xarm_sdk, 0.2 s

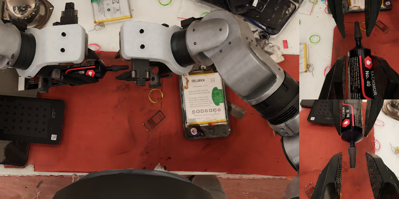R 261 39 83, -5 79 -62, 100 6 -1, 28. L 258 81 84, -1 -70 -71, -100 1 0, 30. Camera 94 -4 695, 19 0 -98, 1 -100 0
right.set_servo_cartesian([261.2, 39.3, 83.0, -179.2, -51.9, 92.9])
right.set_gripper_position(287)
left.set_servo_cartesian([257.7, 80.7, 84.3, 179.7, -44.6, -90.2])
left.set_gripper_position(311)

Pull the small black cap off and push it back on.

right.set_servo_cartesian([261.2, 39.4, 83.0, -179.2, -51.9, 92.8])
right.set_gripper_position(293)
left.set_gripper_position(0)
